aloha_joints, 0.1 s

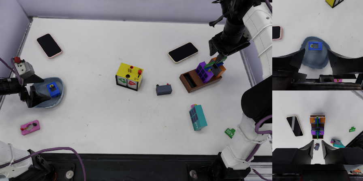R joints 2 118 121 -86 19 68, 404 -314 176, 14 -31 -94, -92 -39 0, 32. L joints 33 102 61 -52 59 92, 311 358 66, 44 -73 -52, -85 -53 3, 90. Camera -2 8 698, 44 -3 -90, 0 -100 3
[0.580, 1.788, 1.059, -0.906, 1.029, 1.600, 0.95, 0.035, 2.054, 2.104, -1.497, 0.329, 1.185, 0.34]

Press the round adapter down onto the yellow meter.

[0.661, 1.529, 1.041, -1.119, 0.872, 1.372, 0.95, 0.035, 2.054, 2.104, -1.497, 0.329, 1.185, 0.34]
